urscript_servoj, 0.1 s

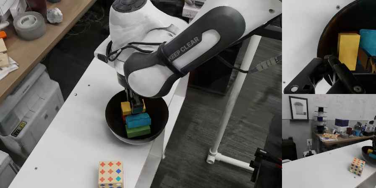R joints -8 23 6 -120 -4 143 -41, 582 -23 54, 0 0 -100, -66 75 0, 44. Camera 324 435 790, 28 -54 -79, -89 -45 0
servoj([-0.1454, 0.4003, 0.1035, -2.0994, -0.0785, 2.4953, -0.7193])
rq_move(130)

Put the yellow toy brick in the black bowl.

servoj([-0.1479, 0.3627, 0.1081, -2.0929, -0.0707, 2.4516, -0.7239])
